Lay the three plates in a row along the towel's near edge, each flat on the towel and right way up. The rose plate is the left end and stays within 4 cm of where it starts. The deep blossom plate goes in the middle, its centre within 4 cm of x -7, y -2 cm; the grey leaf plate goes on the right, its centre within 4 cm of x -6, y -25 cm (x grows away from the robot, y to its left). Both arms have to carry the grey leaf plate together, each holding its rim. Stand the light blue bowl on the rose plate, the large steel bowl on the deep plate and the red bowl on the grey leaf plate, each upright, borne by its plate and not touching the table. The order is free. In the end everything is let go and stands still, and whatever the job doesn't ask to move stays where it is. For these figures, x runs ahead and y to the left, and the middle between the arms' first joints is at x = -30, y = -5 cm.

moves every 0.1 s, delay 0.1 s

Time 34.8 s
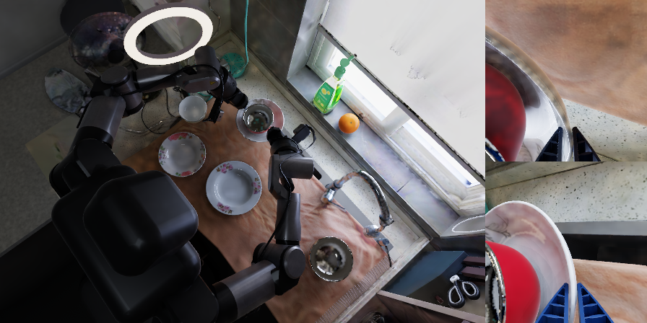C573 R530763354497574567562554443007e523710243 L501763383539592500429530564008e410698363

R499501485 L501500485
R499501485500501500494 L501500485500502500492
R499501485e496514486 L501501485
R499501484500501501494e493517486 L501501485500502500492
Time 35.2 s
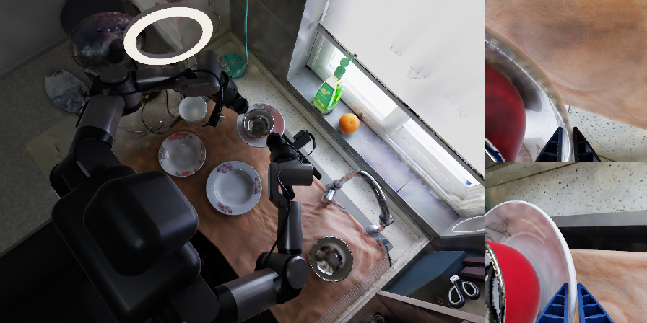C573 R530763349498574567561554442007e524712237 L501763377538592499430530565008e410698364

R498502485 L501501485
R498502485500502501494 L501501485500502500492e499495502
R499502490 L501501490e499494502
R499500490 L500500490
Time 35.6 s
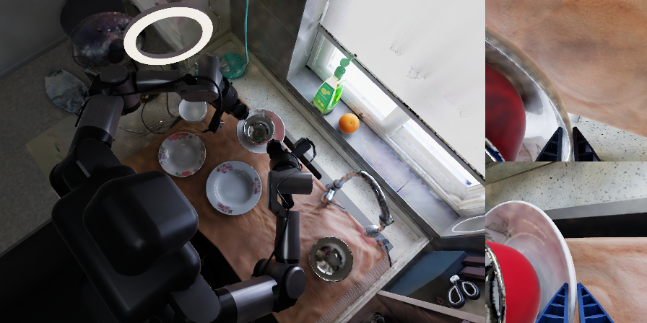C573 R529763343499574567560554441007e523717232 L502763372539592498432530567008e409697364

R499500487500501500494e491514490 L501500487500502500492
R499501485e488518489 L501500485
R498502485500502501494 L501501485
R499502484 L501501485500502501492
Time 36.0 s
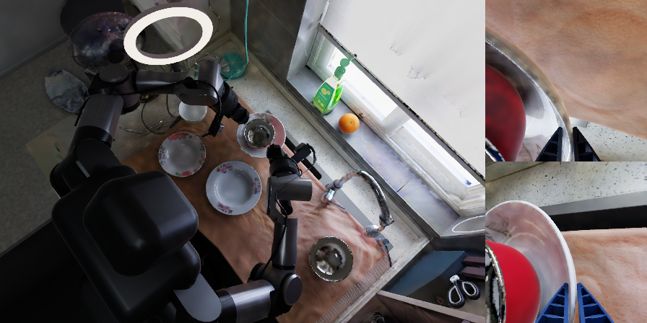C573 R530763338500574567560554440007e521720228 L502763368539592498433530568008e409697364

R499502484 L501501484
R499502484500502501494e489513488 L501501485
R499502484e487515489 L501501485500502500492e502495501
R498502490 L500501490e501494502
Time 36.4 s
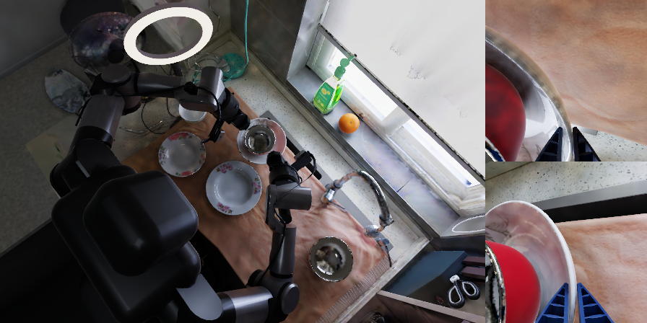C573 R530763332501574567558554439007e519723223 L503763362538592497434530569008e410697364

R498501491 L500500491
R499501487500501500494 L501500487500502500492
R499501484e491509488 L502500485
R499501484500502500494e489510489 L502500485
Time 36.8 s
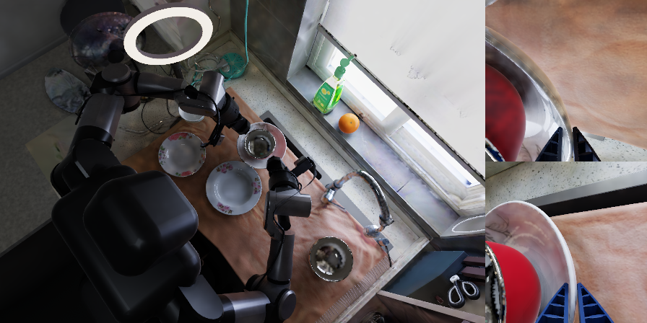C573 R530763327502574567557554439007e517726219 L503763358538592497435530570008e410696364

R498502485 L501500485501502500492
R498502485 L501500485
R498502484499501501494 L501500484500502500492
R498502484499502501494 L501500484e505495501
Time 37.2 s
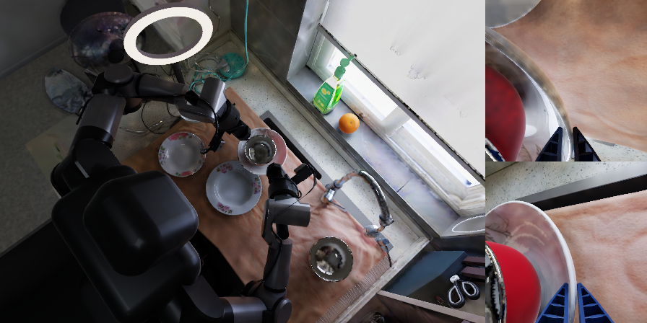C573 R530763322503574567556554438007e515728214 L504763353539592497436529571008e411697364

R498502489e492506493 L501500489e504493502
R498501490e491507493 L501499490500502500492
R498501487500501501494 L501499488
R498502484 L501500485500502501492
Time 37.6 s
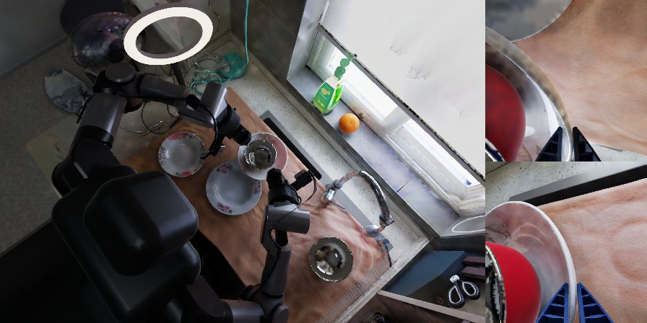C573 R530763317504574567555554436007e513729211 L504763348538592496437529572008e413696364

R498502484500501500494 L502500484
R498502484500502500494 L501500484500502500492
R498502484 L501500484
R499502484 L502500484500502500492
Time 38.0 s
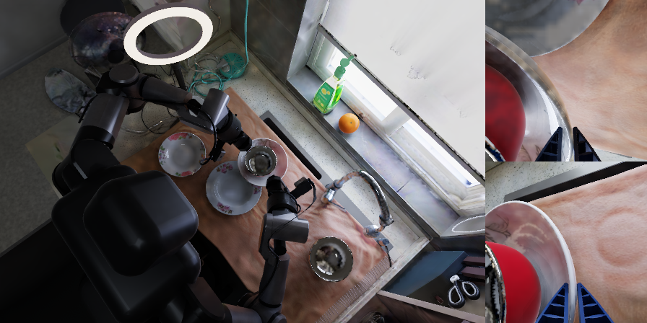C573 R530763311506574567554554436007e511730205 L505763343538592495438529573008e415696363

R499502484500501501494 L502500484e507495500
R499501490 L501499490500502500492e505493501
R498501490 L501499490
R498501487500501500494e491503490 L501500487500502500492
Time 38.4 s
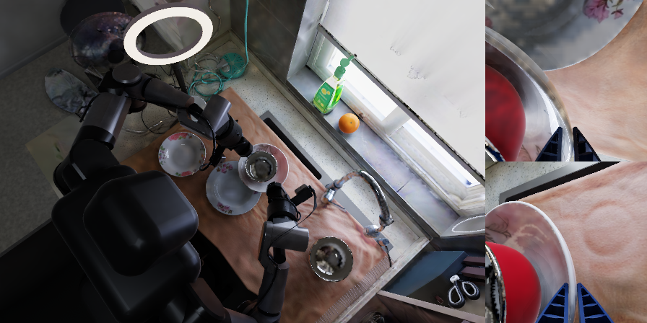C573 R530763306506574567553554435007e510730200 L505763338538592494439529574008e417696363

R498502484500502500494e490503488 L501500485
R497502485 L501500485500502500492
R498502484500502501494 L502500484
R499502484 L502499484500502500492e508495500
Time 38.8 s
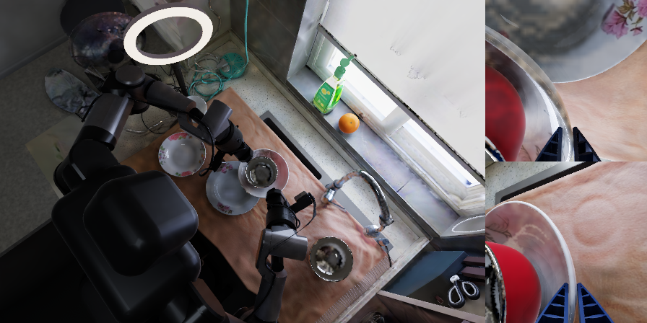C573 R530763300508574567552554434007e507730195 L506763333538592494441529575008e419696362

R498501484 L501499485e509493500
R498501485500501501494 L501499485500503500492
R498502490 L501500490
R498502490 L501500490
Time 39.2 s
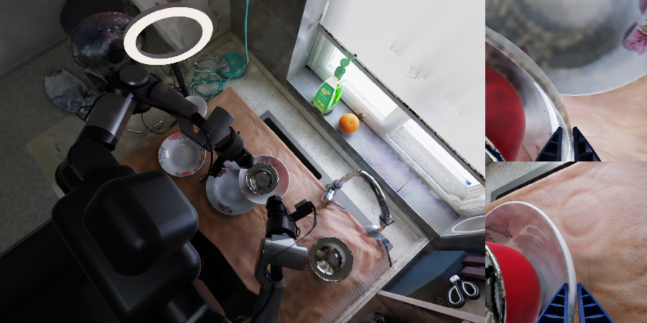C573 R530763295509574567551554433007e505729189 L506763327537592493442529576008e422695362

R498501487500501500494 L501499487
R498501484 L502499484500502500492
R498502484500502500494 L502499484e510494499
R498502484 L502500484e510493499
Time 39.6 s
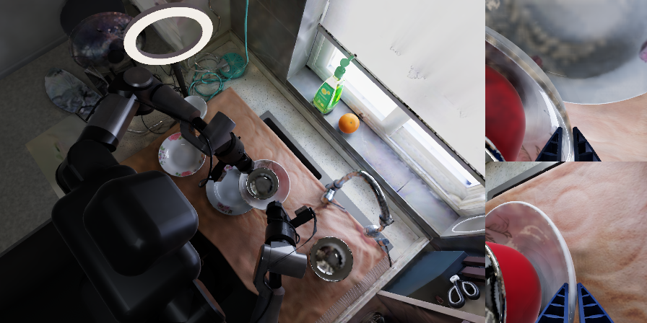C573 R530763290510574567550554432007e503728185 L507763323537592492443529577008e424696361

R498501484 L501499485501502500492
R498501484499501501494 L502499484500503500492
R498502484e488499489 L502499485
R498502490e489501493 L501500490
